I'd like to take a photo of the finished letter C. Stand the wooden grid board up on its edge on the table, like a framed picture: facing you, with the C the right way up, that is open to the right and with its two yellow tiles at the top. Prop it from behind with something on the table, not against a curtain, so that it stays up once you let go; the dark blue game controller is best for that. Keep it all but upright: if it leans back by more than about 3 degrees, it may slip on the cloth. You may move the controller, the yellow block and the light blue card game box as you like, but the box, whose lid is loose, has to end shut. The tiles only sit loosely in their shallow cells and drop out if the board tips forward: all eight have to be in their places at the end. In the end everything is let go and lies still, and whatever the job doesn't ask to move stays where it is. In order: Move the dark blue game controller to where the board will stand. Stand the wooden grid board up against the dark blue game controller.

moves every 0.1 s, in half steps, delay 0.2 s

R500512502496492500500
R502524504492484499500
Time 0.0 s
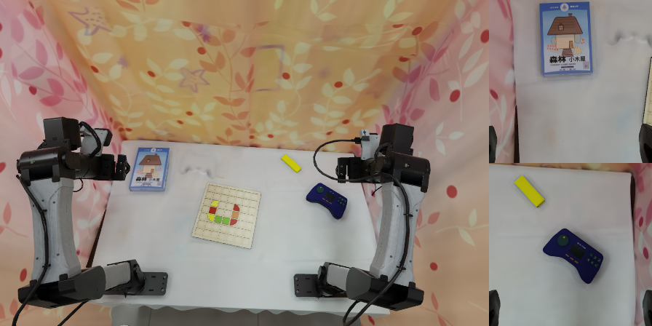C560 R588673341499588547600501501098 L412672342504589546600497497098

R503546510484470499500
R503564512478460500500
R501574512474452498500
R499574510474446496500
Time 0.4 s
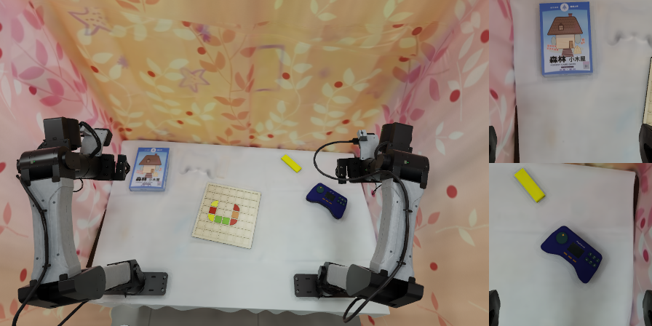C560 R589678343496591541599500510098 L412672342504589546600497497098

R497572508476444496500
R498574504475444494500
R500576504475444494500
R500578504477444492500
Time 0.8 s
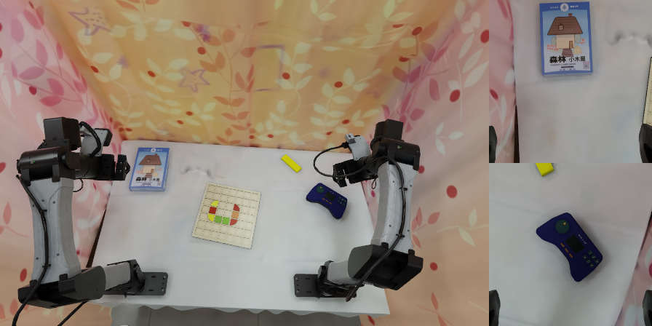C560 R590689346490596527594500534098 L412672342504589546600497497098

R503580508479444487500
R505584508479446485500
R505588510481446483500
R507588510483448483500
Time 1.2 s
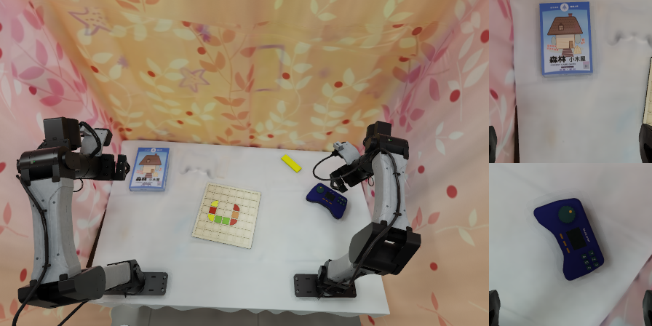C560 R591702347490599512583502556098 L412672342504589546600497497098

R506568506487458487500
R506556506491468491500
R504548504493476492500
R500548500494480494500
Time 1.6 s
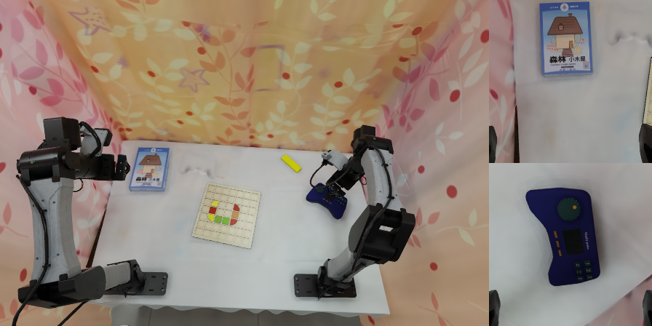C560 R592713349495600504570501572098 L412672342504589546600497497098

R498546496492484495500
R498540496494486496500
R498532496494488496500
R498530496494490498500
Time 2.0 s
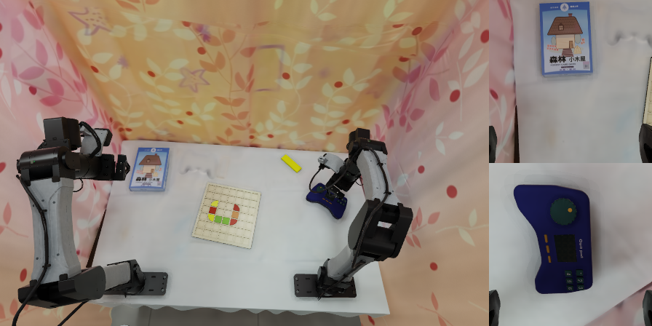C560 R592719350498600503565499576098 L412672342504589546600497497098

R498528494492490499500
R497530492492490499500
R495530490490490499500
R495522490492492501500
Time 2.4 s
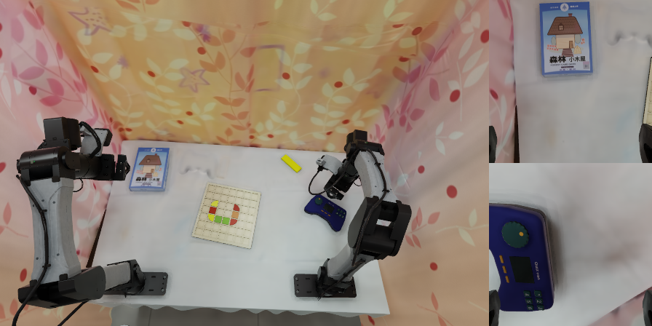C560 R593722351499600503562498578098 L412672342504589546600497497098

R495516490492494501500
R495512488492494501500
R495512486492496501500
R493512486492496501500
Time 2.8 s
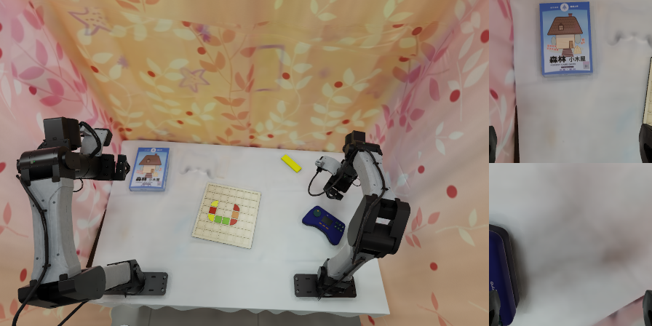C560 R593723351500600503561498579098 L412672342504589546600497497098

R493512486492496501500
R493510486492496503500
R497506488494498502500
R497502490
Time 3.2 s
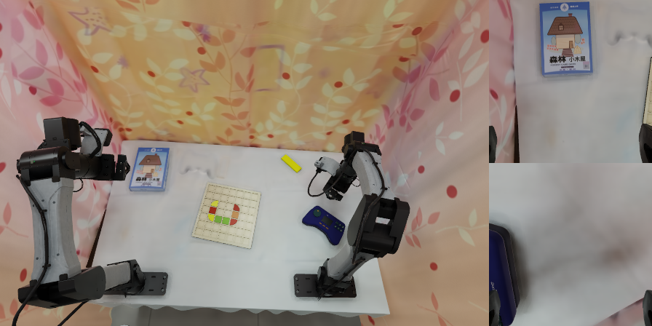C560 R593724351500600502560499580098 L412672342504589546600497497098

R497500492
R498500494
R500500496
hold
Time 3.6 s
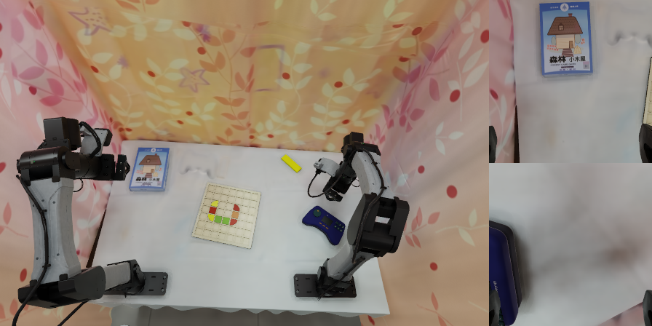C560 R592725350499600500559500581098 L412672342504589546600497497098

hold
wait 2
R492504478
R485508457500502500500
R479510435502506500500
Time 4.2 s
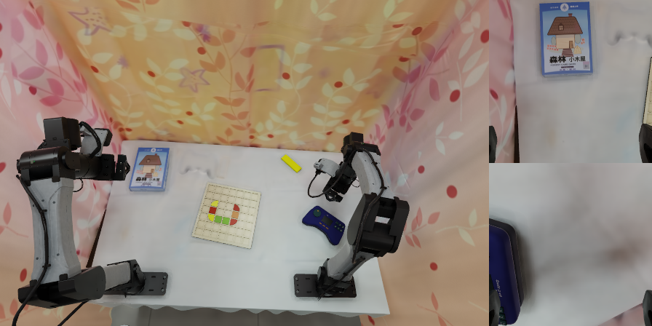C560 R592725349499600498559502581098 L412672342504589546600497497098

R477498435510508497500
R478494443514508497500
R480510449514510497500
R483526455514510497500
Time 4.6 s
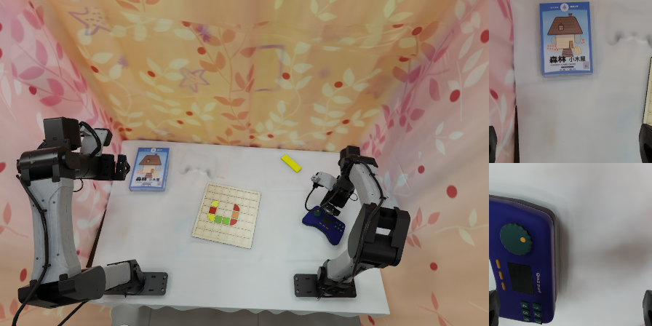C560 R588729334498600494560506580098 L412672342504589546600497497098

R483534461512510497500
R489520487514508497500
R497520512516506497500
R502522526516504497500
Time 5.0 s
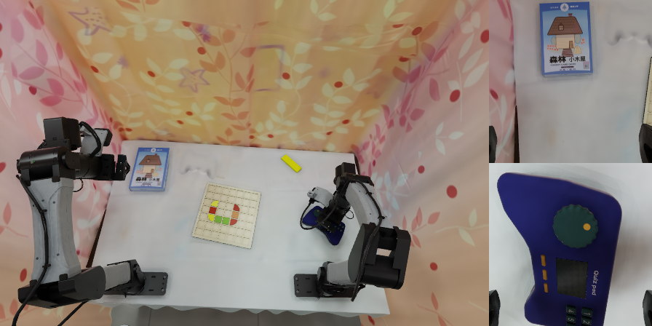C560 R585735323498600493562507578098 L412672342504589546600497497098

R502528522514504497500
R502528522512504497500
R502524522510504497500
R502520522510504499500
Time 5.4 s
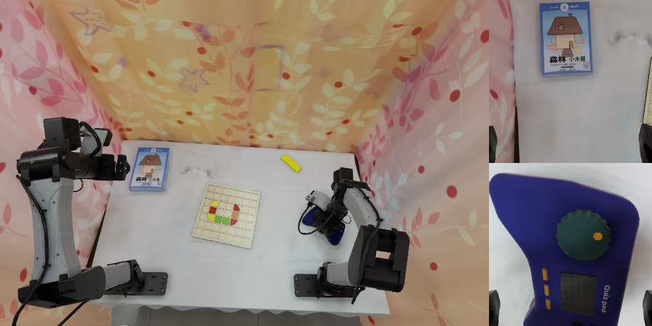C560 R585739323499600496563504578098 L412672342504589546600497497098

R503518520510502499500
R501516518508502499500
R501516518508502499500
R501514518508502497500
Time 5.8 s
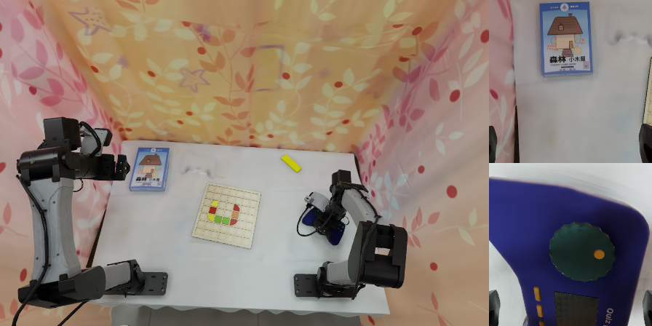C560 R585743324499600496563504577098 L412672342504589546600497497098

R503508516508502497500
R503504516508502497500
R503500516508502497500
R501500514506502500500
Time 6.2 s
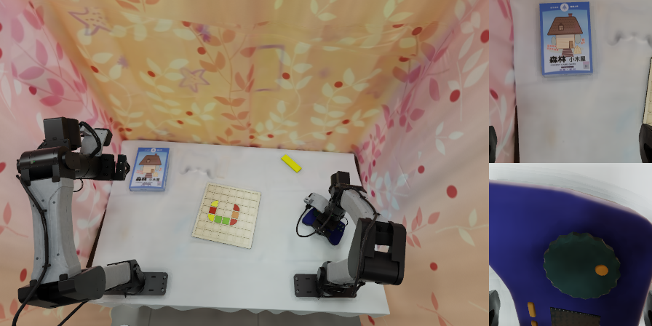C560 R585744324499600497563503577098 L412672342504589546600497497098

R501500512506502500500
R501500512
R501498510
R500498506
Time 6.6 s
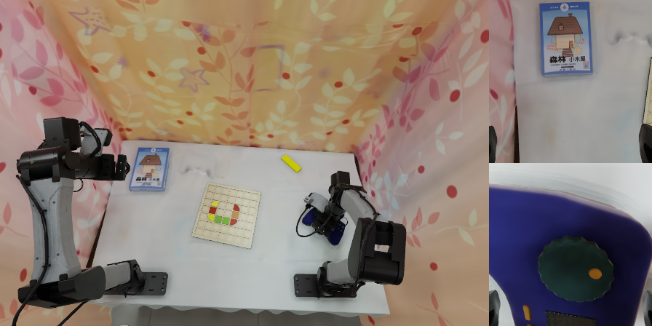C560 R585745325499600498563502578098 L412672342504589546600497497098

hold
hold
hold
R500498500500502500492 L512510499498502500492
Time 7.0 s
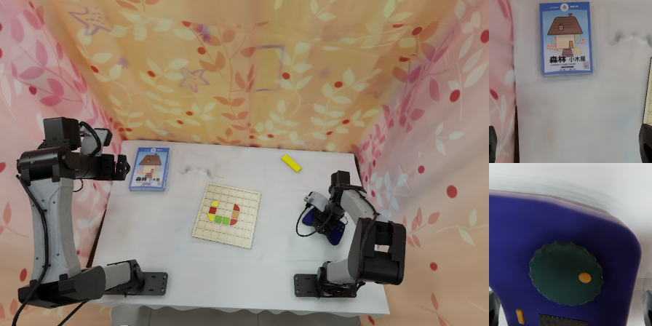C560 R585745326499600500564501577098 L412672342504589546600497497098

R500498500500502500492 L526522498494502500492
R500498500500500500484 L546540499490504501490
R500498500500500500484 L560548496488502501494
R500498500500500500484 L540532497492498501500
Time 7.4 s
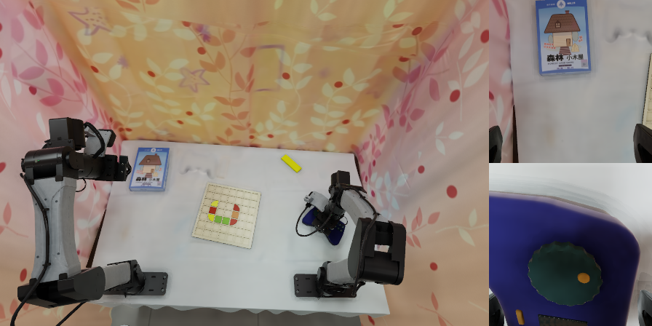C560 R585745326499600500564501577085 L416676342505591542600498494088

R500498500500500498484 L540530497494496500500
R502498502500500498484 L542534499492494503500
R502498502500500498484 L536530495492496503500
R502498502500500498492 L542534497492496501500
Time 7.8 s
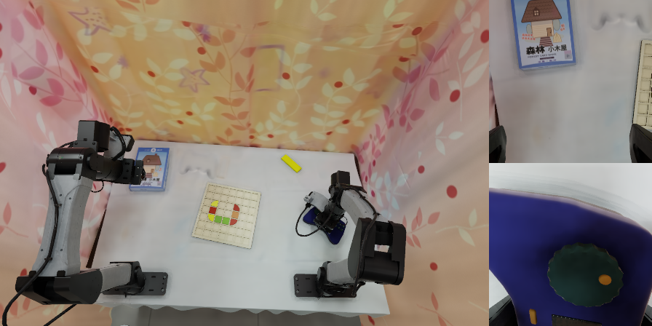C560 R585745326498600499564501577067 L424683342506593536600498490085

R502498502500500498492 L544542499490494501500
R502498502500500498492 L534538498490496503500
R494486506500498498490 L540544499488496503500
R487474513500496498490 L542546501488496503500
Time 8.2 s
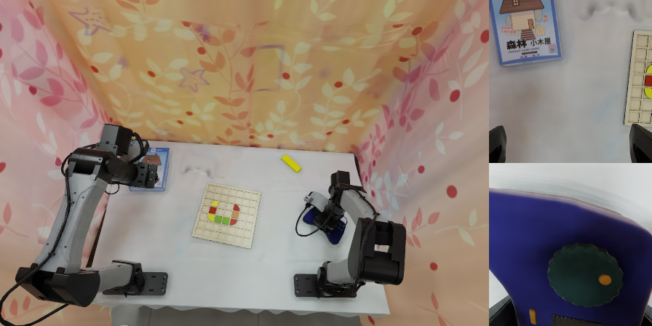C560 R585745326498600499564501577067 L433689341507595531599497487085

R466466530500490500490 L554556498486498503500
R451462544502486500490 L558560498486498503500
R457472537500488500490 L538544499490494503500
R452484533496488500490 L532536500492494503500
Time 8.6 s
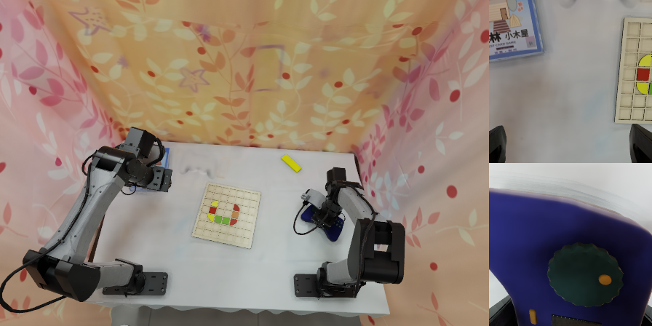C560 R580740330500600501559499580067 L441697341506597524599497485085

R448490534494488500490 L530536500492494503500
R437488545494486500490 L536542497490498503500
R430488553498484500490 L538548495488498503500
R432490555498484500490 L538548495488498505500
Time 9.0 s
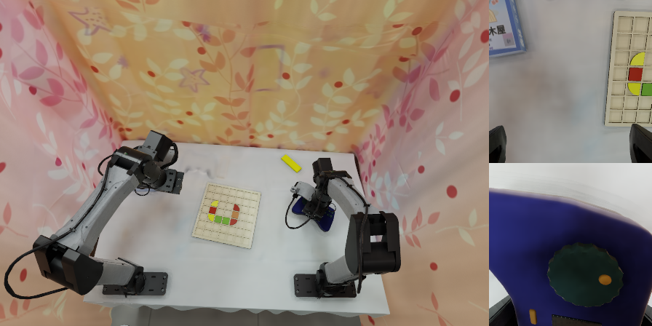C560 R571738337500600500551500586067 L448703341506598520599497485085

R433494551496484500490 L540546495488498505500
R433496551496484500490 L540546495488498505500
R433498551496484500490 L536548493488498503500
R433498551496482500490 L534550494488498503500
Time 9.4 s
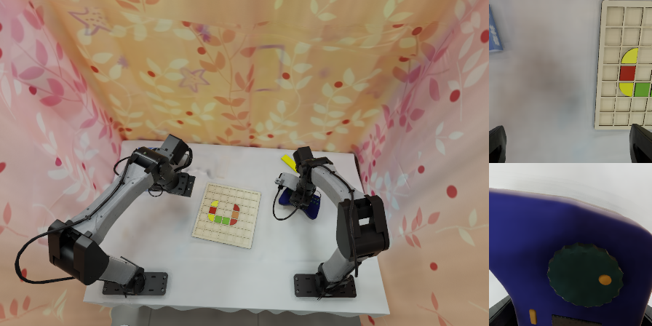C560 R559736347500600501542499591067 L455710342505599515598497483085

R433502551496482500490 L535550491488498503500
R433504549496482500490 L537550491488498503500
R433504549496480500490 L539550489488498503500
R433506547496480500490 L537552489488498503500
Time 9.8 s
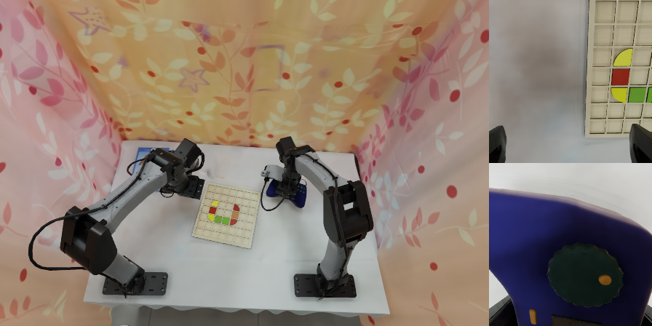C560 R547736356499600501533499595067 L461717342504599510598498482085

R433508549496478500490 L535554487486498503500
R433512547494478498490 L533554488486498503500
R433516547494476498490 L531556488488498503500
R435518545494476498490 L529556488488500503500
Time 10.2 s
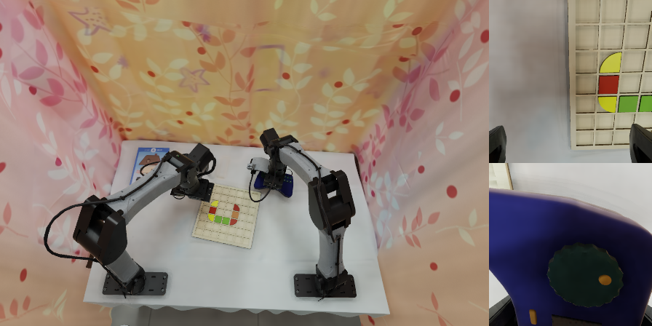C560 R535737366499600502523498597067 L467725342503600506598498481085

R442518536494476498490 L525552488488500503500
R462516523494482498490 L517540489490498503500
R471520516492484499490 L511536487492498503500
R479524512492486497490 L507532487494498502500
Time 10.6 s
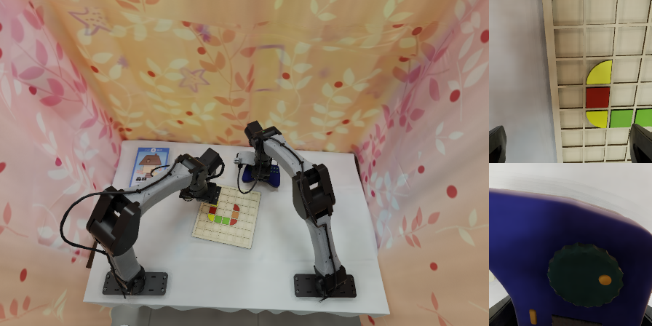C560 R524739374499600502513498599067 L472733342503600503598498480085

R477528514494488498490 L503534486492498503500
R479528510494488498490 L501532484492498503500
R482524505494490498490 L501528484492498503500
R486518507496490498490 L501524484492498505500
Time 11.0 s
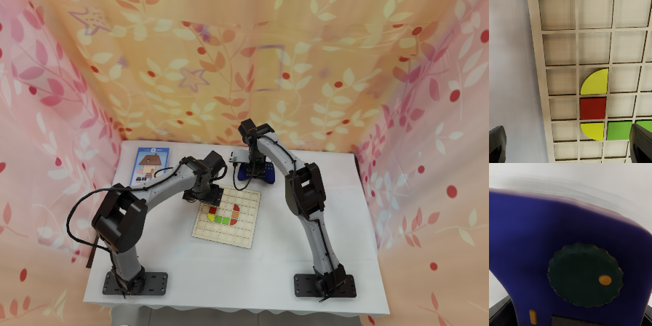C560 R521742377499600501509499600067 L473737342503600502598497480085

R488518507496492500490 L501522486492498505500
R490518507496492498490 L501522484492498505500
R488520507496492498490 L499520484492498505500
R488520505496492498490 L497520484492498505500
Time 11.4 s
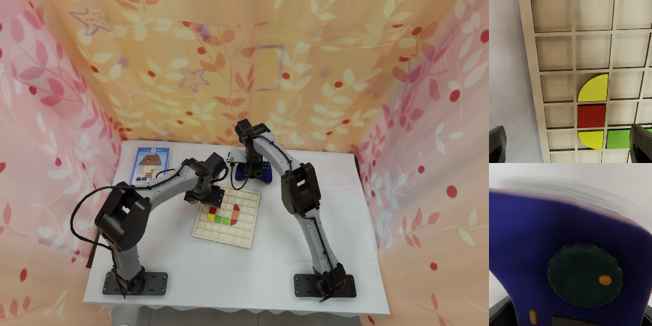C560 R518743378499600501506499600067 L474739342503600502598497480085

R494516500496494498490 L495518482492498505500
R500512498496494498490 L495514482492498505500
R502510498496496500490 L495510482492498505500
R502510500 L495510482492498505500
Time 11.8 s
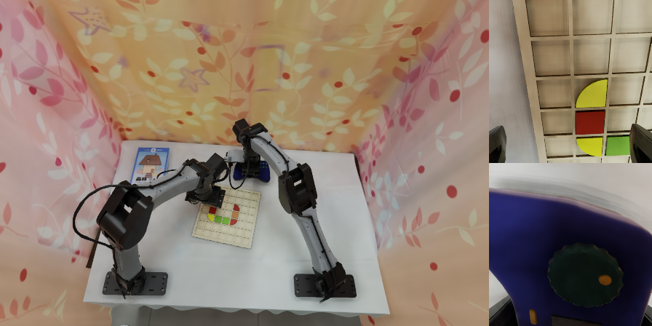C560 R517744379500600500505500600067 L474741342503600502598497480085

R502510500 L495510482492498505500
R502510500 L495510482492498505500
R500510500 L493508482492500505500
R500508498 L493506484492500505500
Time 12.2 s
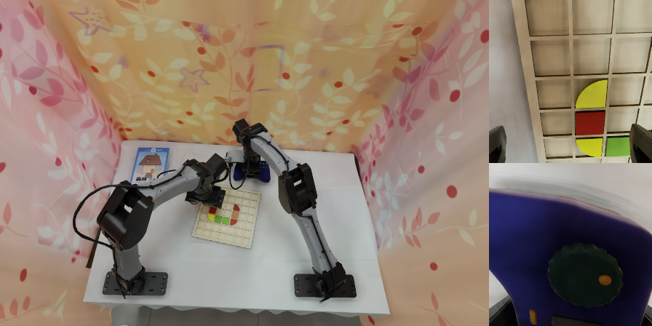C560 R517744379500600500504500600067 L475741342503600502598497480085

R500508498 L493502488
R500508498 L496502494
R500508498
R500508496
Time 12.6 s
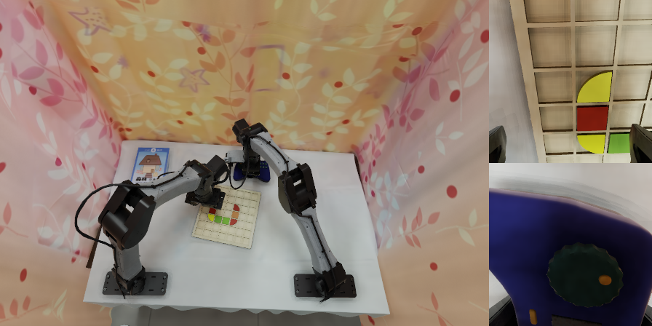C560 R516744379499600500502500600067 L474742340501600499598498480085

R500508498
R502506498
R502506498 L502498502
R502506498 L502498502
R500506496
R500506498 L502498502
R500506498
R502506498
R502506498498500498526 L502510498
R502506498498500498526 L502520494502498498500
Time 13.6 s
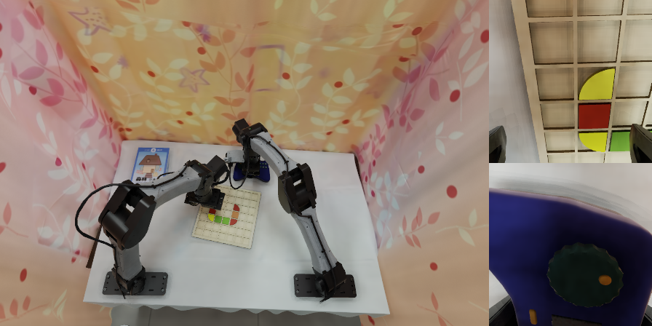C560 R516745379499600500502500600067 L473742340501600498598499480085

R500502498500500498517 L501528492
R498484502 L501530490
R498480504 L504522494
R500480506 L504522500
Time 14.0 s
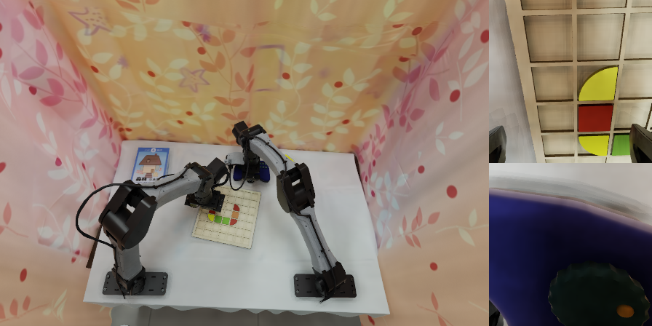C560 R517748379501600497502503600091 L473744339501600498598499480085

R500480504 L502522500
R500480504 L500526500
R500482504 L500524500
R500482504 L500518500
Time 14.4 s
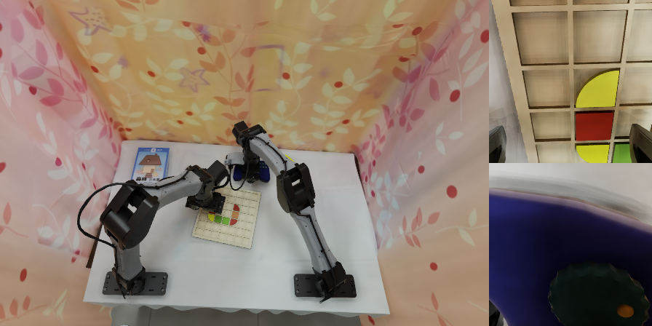C560 R517748379500600497502503600091 L474747338502600499598498480085

R500482504 L500512500
R500486504 L500508500
R502492502 L500508500
L500508500
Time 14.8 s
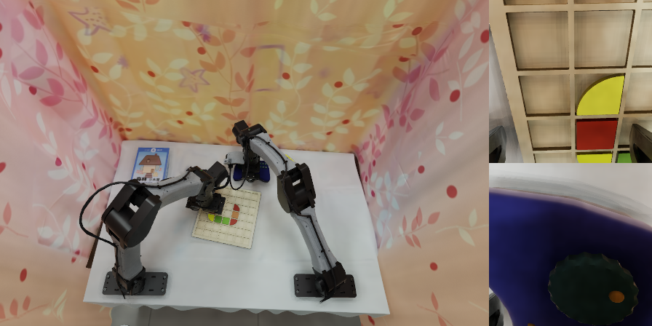C560 R517746379500600499502501600091 L474749338501600499598498481085

L500508500
R500504498 L498508498
R500504498 L498508498
L498508496
L498508496
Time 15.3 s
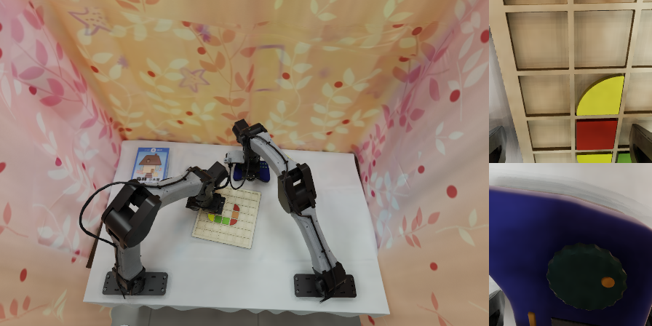C560 R517745379500600499502501600091 L474749338502600499598498481085

L498508498
L498508496
L498508498
R502478500498502502500 L498506498500498502495
R506454498498504502500 L498504498500498502495
R514426497500512504500 L496502498500498502490
R522410494501518508500 L494502498500500502490
R531402490499524510500 L492502501500500504490
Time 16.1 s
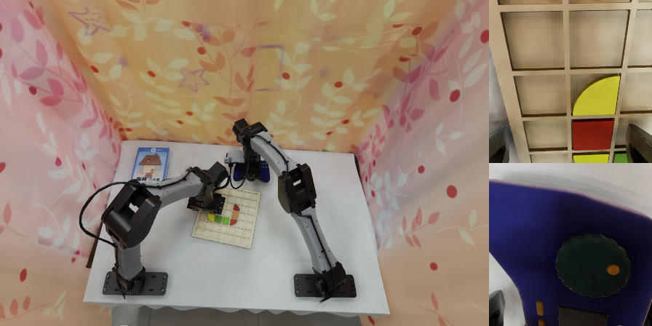C560 R517742379501600498503502600091 L475749338503600499598497481077

R541400491501532514500 L490502501500500504490
R545406489501536516500 L492502501500500504490
R539426485499532514500 L492502501500500504490
R541436483497536516500 L492502501500500504495
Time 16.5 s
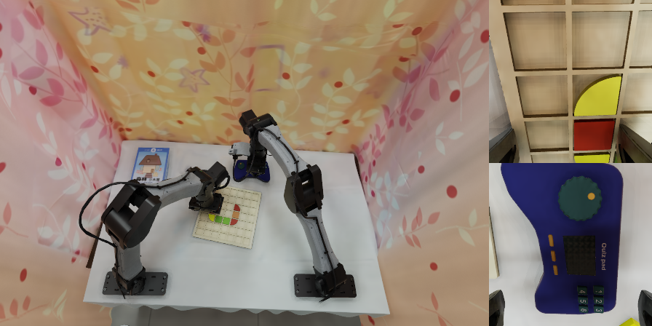C560 R524727377496600500517501599091 L475749338503600499598497481067

R545446481497540516500 L492502501500500504495
R535462483497532514500 L492502501500500504495
R537454489501536516500 L492502501500500504505
R539450491505540518500 L492502501
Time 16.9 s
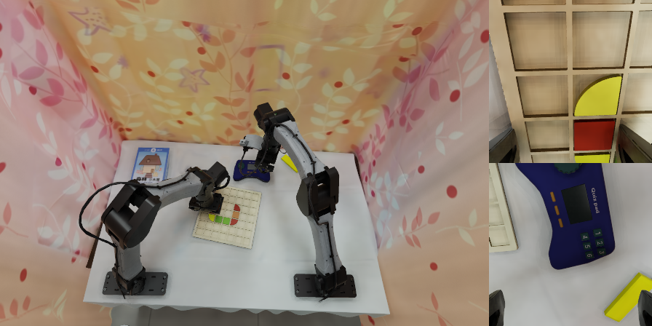C560 R532718374492600500534503594091 L475749338503600499598497481067

R549448488505546520500 L494502500
R554442492510550521500 L494502500
R554442496512550523500 L494502500
R550446498514550521500 L494502500
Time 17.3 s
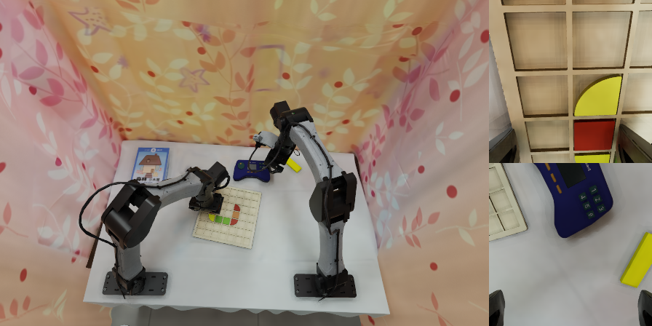C560 R542710369487599502553505585091 L475749338503600499598497481067

R550452500514550521500 L494502500
R548456501514548521500 L494502500
R550458500515548519500 L494502500
R552456502517550519500 L494502500
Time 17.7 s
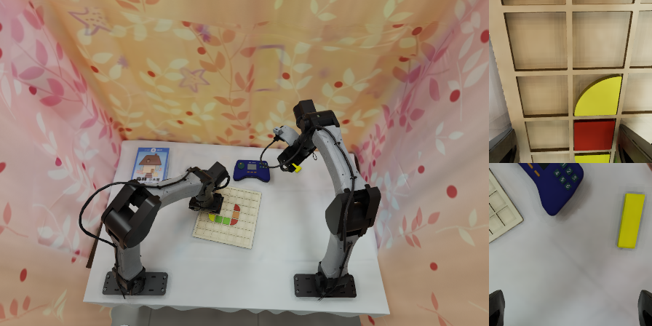C560 R552702365481598511573506568091 L475749338503600499598497481067

R552456504519550517500 L494502500
R555456506519550517500 L494502500
R557458506519548517500 L494494500
R557460506521548515500 L494486498
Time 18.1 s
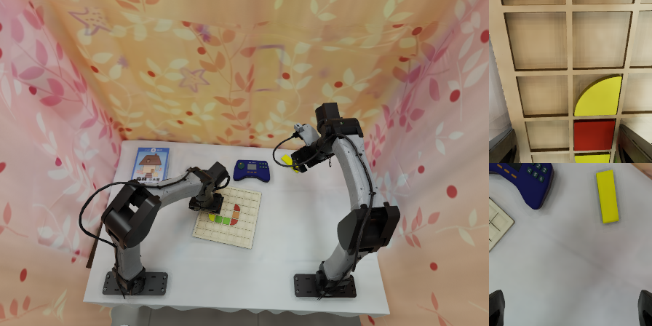C560 R562695362480595522587507548091 L475749338503600499598497481067

R537472513517534513500 L494486498
R531472516517530511500 L494470498
R531474518517528509500 L494458500
R535478516517530509500 L494448498
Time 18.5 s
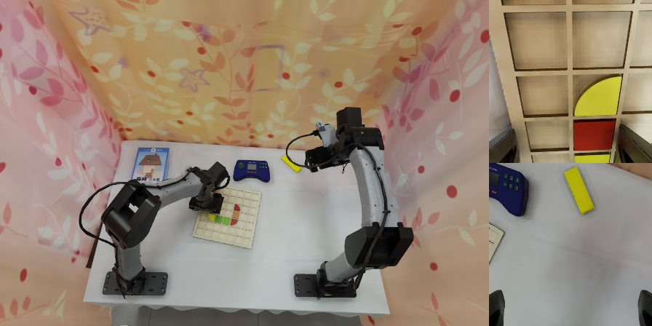C560 R570690359482593532595508529091 L475749338503600499598497481067

R525478516515522507500 L498452498
R521478519516518505500 L502450496
R520482521514516503500 L506446496500500494500
R524484520514516503500 L510442495499500492500
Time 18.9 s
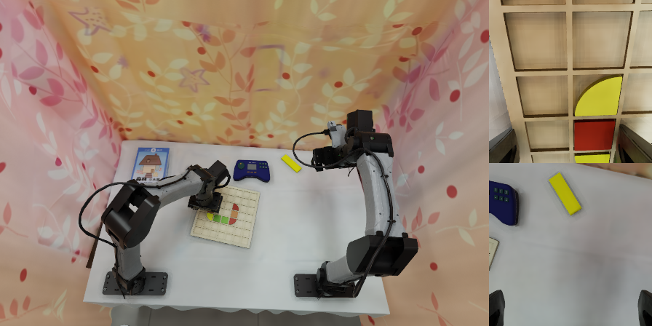C560 R574688357484592537598510518091 L473746339498600499598501481067

R524482520514516503500 L512440495499500490500
R524484520514514501500 L516438495501500488500
R522484521514514501500 L518436497501500486500
R522484521514514501500 L522436498501500484500
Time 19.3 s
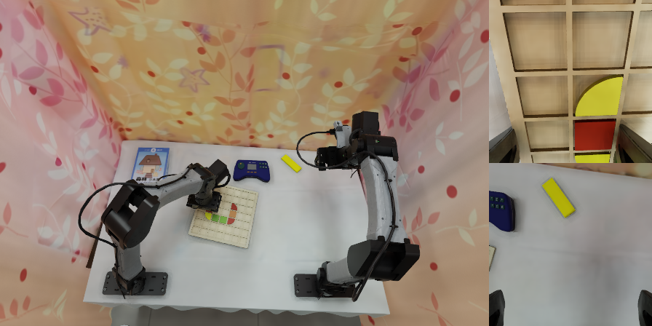C560 R577687357486590540599511511091 L471745338495600498598505481067

R520484521512512501500 L526438500503500482500
R516488523512508499500 L530442502503500480500
R512490525510506499500 L532446504504500478500
R510490525510504499500 L534448506504500478500
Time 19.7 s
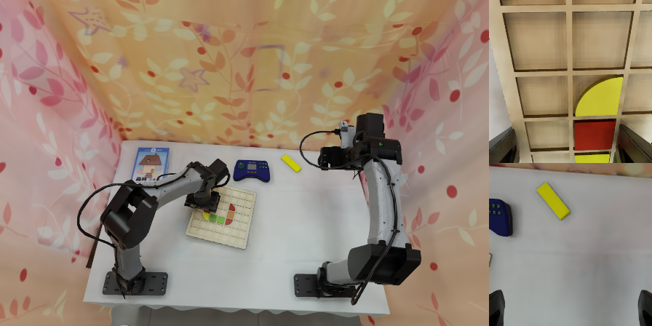C560 R579686356487590542599512506091 L470743337491600497598508481067

R510490525510502499500 L534448506504500476500
R508490526510502497500 L534448506504500476500
R508492522510502497500 L536454505504500476500
R503494518508502499500 L534466506505500480500
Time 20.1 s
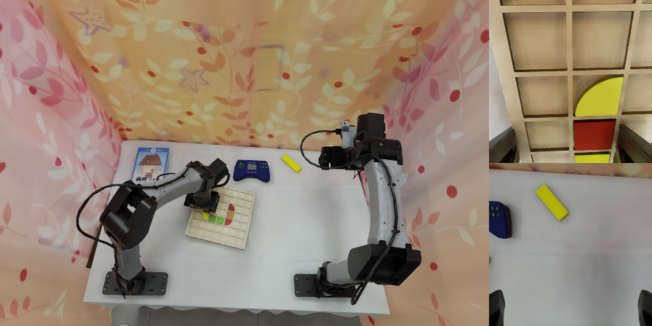C560 R579685357487589543599512505091 L470740337492600498598507481067

R503496512 L524484500501500486500
R500500506 L514500499497500492500
L508504499
L504504502
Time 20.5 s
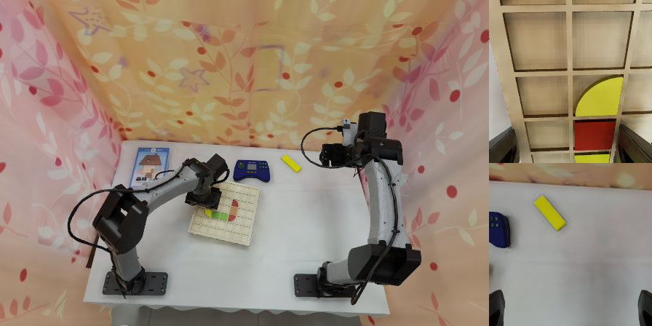C560 R580684359488587547599511505091 L473736338500600499598500481067

L502504504
L502504504
L500504502
hold
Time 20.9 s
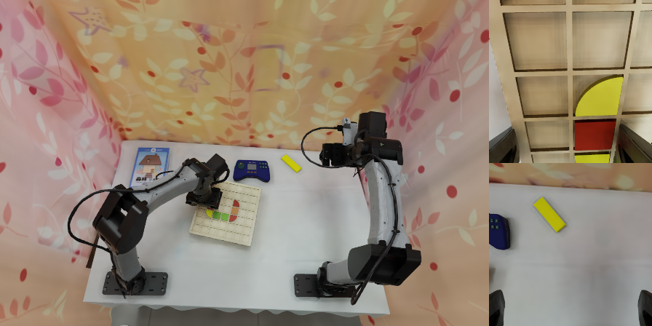C560 R580684359488587547599511504091 L474736338501600499598498481067

hold
hold
L498504500
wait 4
L500488504500508500500
L503472510500518500500
L509448519502532502500
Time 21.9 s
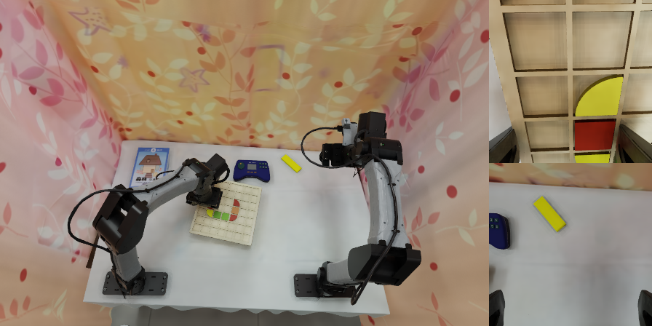C560 R580685359488588547599511504091 L474736338502600499598498481067

L514434523504544502500
L514432523508550505500
L511436517509554509500
L513442515513554513500
